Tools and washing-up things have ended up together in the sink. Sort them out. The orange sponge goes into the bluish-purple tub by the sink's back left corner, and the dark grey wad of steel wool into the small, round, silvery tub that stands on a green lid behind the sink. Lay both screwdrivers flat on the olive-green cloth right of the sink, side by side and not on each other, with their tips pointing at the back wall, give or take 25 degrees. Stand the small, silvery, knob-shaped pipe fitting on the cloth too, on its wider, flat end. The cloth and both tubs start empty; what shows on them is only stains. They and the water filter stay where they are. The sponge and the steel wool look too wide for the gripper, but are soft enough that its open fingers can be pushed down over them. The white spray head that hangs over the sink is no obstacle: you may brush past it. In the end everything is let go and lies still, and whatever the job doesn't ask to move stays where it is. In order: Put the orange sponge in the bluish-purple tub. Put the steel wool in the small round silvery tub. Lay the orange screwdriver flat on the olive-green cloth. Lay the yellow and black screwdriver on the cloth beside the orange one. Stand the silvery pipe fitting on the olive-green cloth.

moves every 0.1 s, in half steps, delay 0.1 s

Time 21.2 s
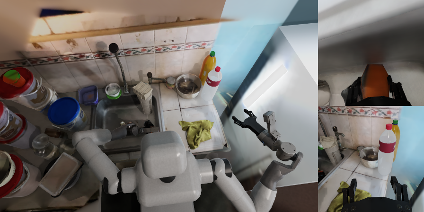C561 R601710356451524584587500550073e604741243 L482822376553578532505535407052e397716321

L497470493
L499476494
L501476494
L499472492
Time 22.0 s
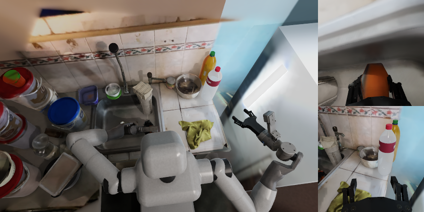C561 R601710356451524584587500550073e604741243 L481813374553578533505535407052e393711317

hold
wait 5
L481492515500492500490e493498491
L431470551496470499490e475490469
L365438589492442499490e453480441
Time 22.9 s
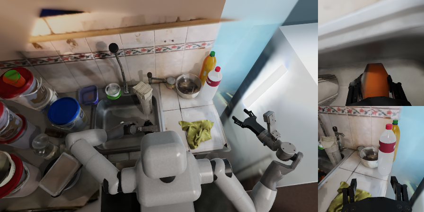C561 R601710356451524584587500550073e604741243 L478812376551579534510534406051e391710315

L312406604489422494490e443474415
L286382588486414486490e440472397
L289370560487416480490e448474388
L317372528490428474490e461480392
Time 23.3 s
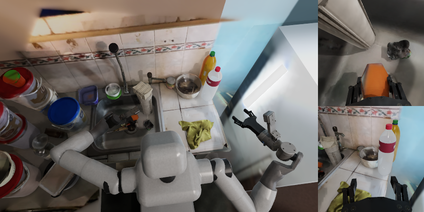C561 R601710356451524584587500550073e604741243 L442793392534581548560521423051e381706299

L361392507494446475490e475488409
L413430500497466483490e486494441
L465470500499486494490e496498477
L492492501
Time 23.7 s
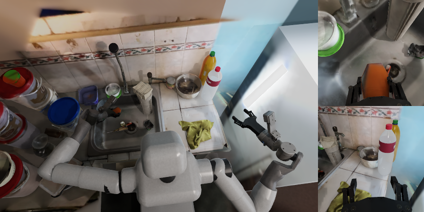C561 R601710356451524584587500550073e604741243 L418775394529579554584507446051e376703284

hold
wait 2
L492498509502498500490e500500500
L475492528504490501490e502500511
L452486555506478501490e504502523
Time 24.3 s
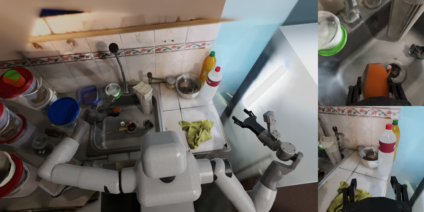C561 R601710356451524584587500550073e604741243 L416774395528579555585507448051e376703284

L430478579508470501490e508502538
L413472595510462502490e512502549
L398466602510454502490e517502558
L390462599508448499490e522504563
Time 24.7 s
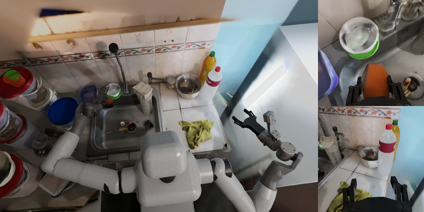C561 R601710356451524584587500550073e604741243 L401769411513575565595510470051e378704292

L385462592507444497490e526506565
L387468578505444497490e531506568
L394476561503444494490e535506567
L406486543500444490490e538508563
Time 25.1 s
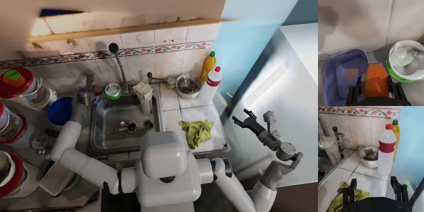C561 R601710356451524584587500550073e604741243 L379762428488572568599508510051e384705305

L418496527496446487490e540508562
L437508512494452487490e541508556
L453516500492458488490e538508549
L465522490490462488490e537508543
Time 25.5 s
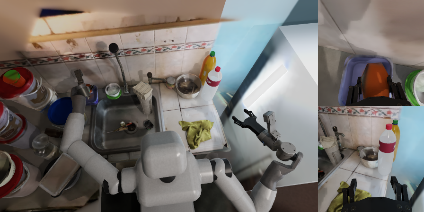C561 R601710356451524584587500550073e604741243 L363761433471576558589500545051e391706316

L480522488490470488490e533508534
L488520488491478490490e524506524
L495516491495488493490e514504513
L497508495e504502503
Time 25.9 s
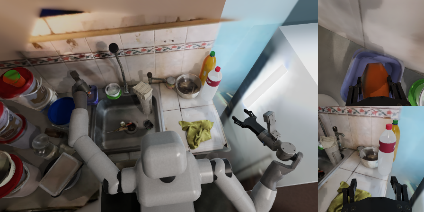C561 R601710356451524584587500550073e604741243 L360764431467581548579497561051e397707322

L496504497
hold
hold
hold
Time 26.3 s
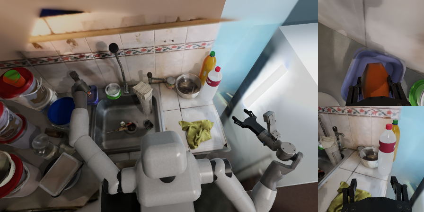C561 R601710356451524584587500550073e604741243 L359765431467582547578496562051e398707323

L498514500
L498526500
L498534500
L498524500
L498522500
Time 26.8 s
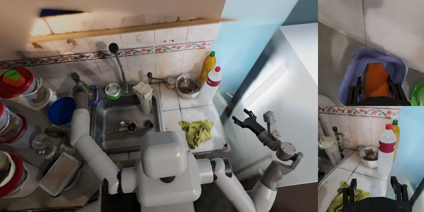C561 R601710356451524584587500550073e604741243 L359769431467582547578496562051e398709323

L496526499
L496534497
L496524497
L498522500
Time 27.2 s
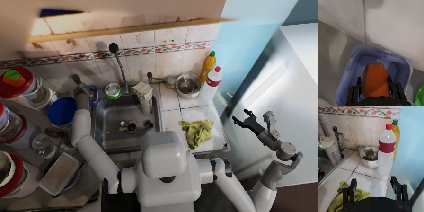C561 R601710356451524584587500550073e604741243 L359774431467582547578496562050e399710324

L498526502
L498526500
L498524498
L498524498
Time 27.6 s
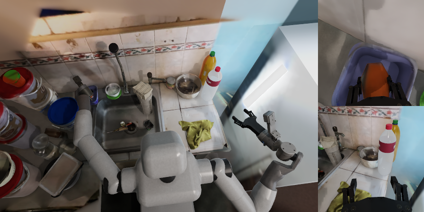C561 R601710356451524584587500550073e604741243 L359778431467582547578496562050e400712325

L498518498500500502519
L498506498500500502519
L500500500500500500516
hold
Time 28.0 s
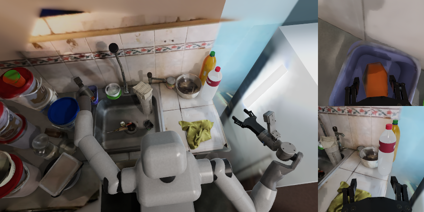C561 R601710356451524584587500550073e604741243 L359781431467582547579497562066e401713325

hold
hold
hold
L502488498
L503476496
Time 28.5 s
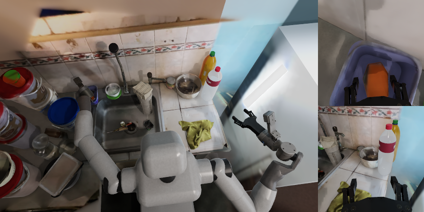C561 R601710356451524584587500550073e604741243 L358781431467582547578497562068e400713325

L501468496
L502472498
L502472498
L503470496
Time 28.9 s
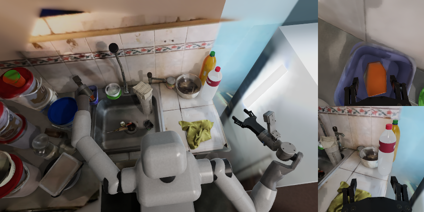C561 R601710356451524584587500550073e604741243 L359776430467582547578497562068e398711323

L501466496
L502470498
L502472498502500500505
L503470496500500500505
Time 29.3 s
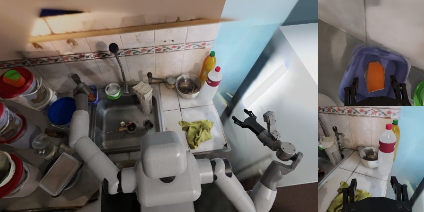C561 R601710356451524584587500550073e604741243 L360770429467582547578497562069e397709322

L501468496
L502470498
L500482498
L498494500
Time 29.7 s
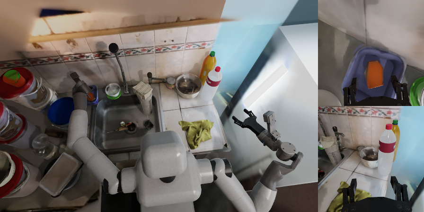C561 R601710356451524584587500550073e604741243 L360765429467582547578497562072e395708321

hold
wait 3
L502498502502500500500e498500498
L507494507506500503500e495500495
L516492511507500505500e491502490
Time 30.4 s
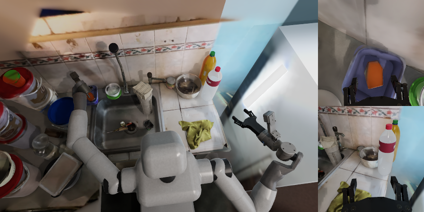C561 R601710356451524584587500550073e604741243 L360764429466581548578496562072e395707320

L526492513511498506500e490502488
L538492515513498504500e487502484
L547492510515500505500e485504481
L560494506517500505500e481504479
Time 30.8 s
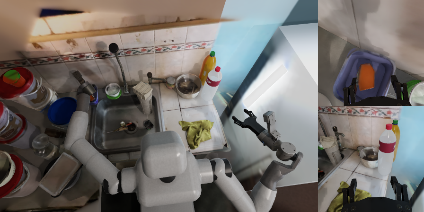C561 R601710356451524584587500550073e604741243 L366761432463575555577493563072e393708317

L570502496516498503500e482504477
L580508485516498499500e482502475
L586514472515498494500e479502470
L591522454513496492500e479502468
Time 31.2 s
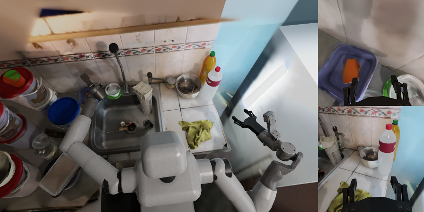C561 R601710356451524584587500550073e604741243 L380760432461567563576484563072e389708313

L595528441512494490500e479502468
L595534427506494487500e481502468
L592538414503494482500e481502466
L587538407503494482500e481502466
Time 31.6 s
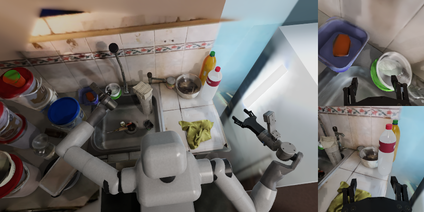C561 R601710356451524584587500550073e604741243 L398765420463565567570472566072e385708307

L580540400499492482500e483502469
L576540397495492481500e486500473
L565534401495492483500e488500476
L556528410494494485500e490500478
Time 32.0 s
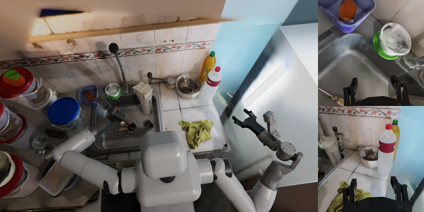C561 R601710356451524584587500550073e604741243 L413772401468569565561463570072e382708301

L543524424494494487500e491500480
L532520441495496491500e494500487
L518514463497498495500e497500491
L507508481e499500496
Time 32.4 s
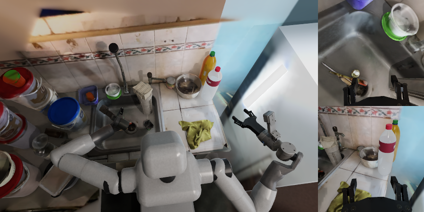C561 R601710356451524584587500550073e604741243 L421775388471573562555460573072e381708298

L501504492
L501504496
L499502496
L499502496
L501502496
hold
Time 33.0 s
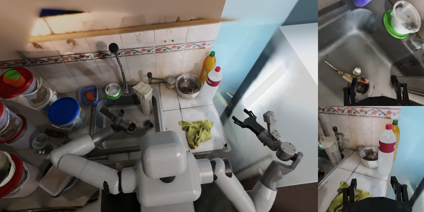C561 R601710356451524584587500550073e604741243 L422776386471574561555461574072e381709298

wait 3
L508510503496502499500e505504509
L532534514490508500500e517516533
L565562525484516501500e534532563
L599590525477524502500e553550582
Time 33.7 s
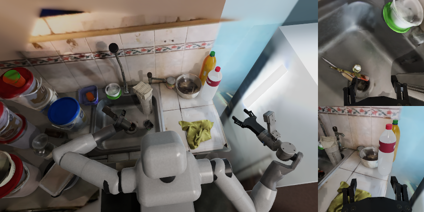C561 R601710356451524584587500550073e604741243 L426781388473577558558465573072e384711302

L625610517473528502500e573566587
L645618504470528497500e588578582
L652614489470526495500e594580569
L644600478473524493500e593574550
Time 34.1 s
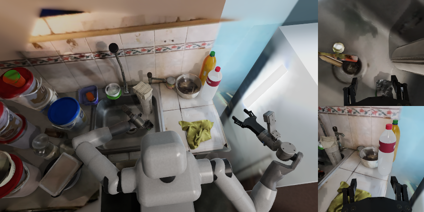C561 R601710356451524584587500550073e604741243 L452802390484587547572478566072e397723318

L618578471479518494500e578560533
L574546480487510496500e552538517
L530518493494504499500e523516506
L504504503
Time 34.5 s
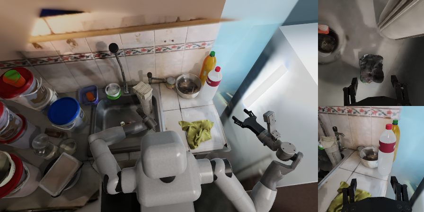C561 R601710356451524584587500550073e604741243 L473816385492593536579484559072e410734325

L499500504
hold
L499498504
L497498504
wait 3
L495510505
L490520511500504500500
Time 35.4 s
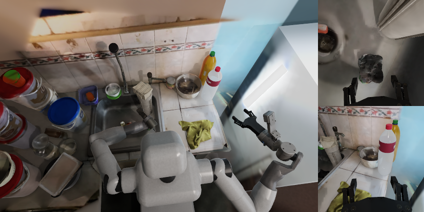C561 R601710356451524584587500550073e604741243 L473816385491593536579484559072e411734325

L488526510500506500500
L489520504
L493524503
L497528504e506522491
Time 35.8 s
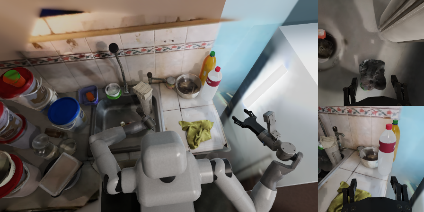C561 R601710356451524584587500550073e604741243 L471820387492593537580484557072e411735324

L500530502e508526489
L502528500
L504518503
L502510500
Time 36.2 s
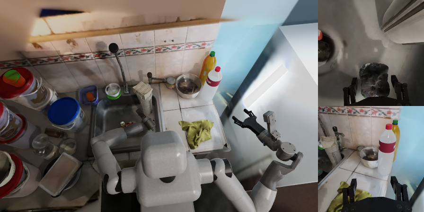C561 R601710356451524584587500550073e604741243 L470825388492593536580484557072e412739323

L504506501
L502504500500502500460
L502502498500502500460
L502502498500502500460
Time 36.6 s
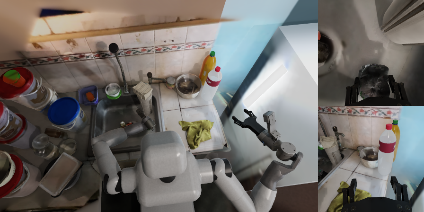C561 R601710356451524584587500550073e604741243 L470826389492593537580484557057e413739323

L502502498500500500460
L502500498500500500460
L502500498500500500460
L503488496
